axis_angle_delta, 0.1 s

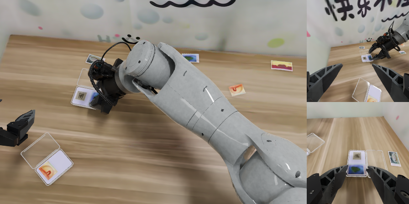R 471 162 30, 9 63 -77, 99 -13 0, 50. L 353 298 180, 77 -22 -60, -27 -96 1, 79. Camera 102 -21 801, 42 4 -91, 8 -100 0

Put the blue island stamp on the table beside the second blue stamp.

right position: -0.1 0.1 -0.8; rotation: -0.57 0.00 0.82 0.4; gripper: 5.1
left position: 0.0 0.0 0.0; rotation: 0.73 -0.44 0.52 0.1
